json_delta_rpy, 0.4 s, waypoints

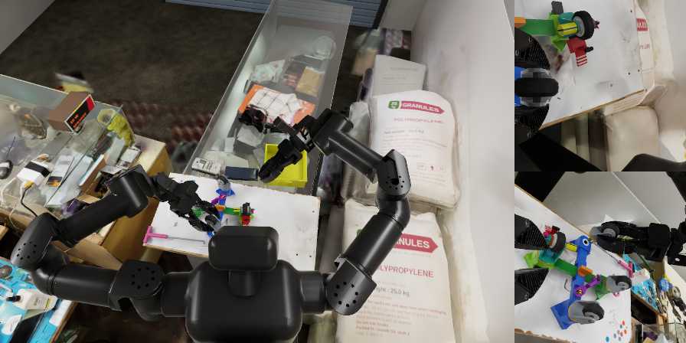R 420 -65 167, -45 69 -56, 89 28 -37, 21. L 270 112 112, -26 -67 -69, -93 38 -1, 40. Camera -159 -7 1091, 55 -3 -84, -2 -100 3

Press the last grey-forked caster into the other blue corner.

{"right": {"position": {"x": -0.2, "y": 0.2, "z": -0.2}}, "left": {"position": {"x": -7.0, "y": 3.2, "z": -7.0}, "rotation": {"roll": 1.5, "pitch": 0.0, "yaw": -0.8}, "grip": 0.00}}
